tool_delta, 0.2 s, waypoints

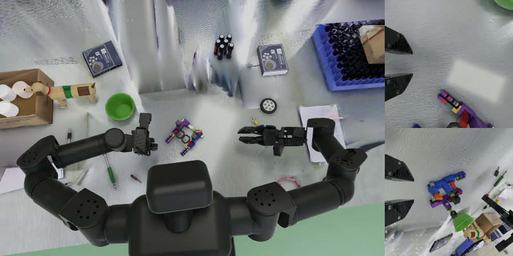R 220 1086 306, -88 46 14, -23 -65 72, 30. L -208 1126 250, -2 99 10, 100 2 -4, 32. Camera 1224, -1 96 30, 100 1 0

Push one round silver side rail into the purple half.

R500500500500500500501 L470443503508496470501
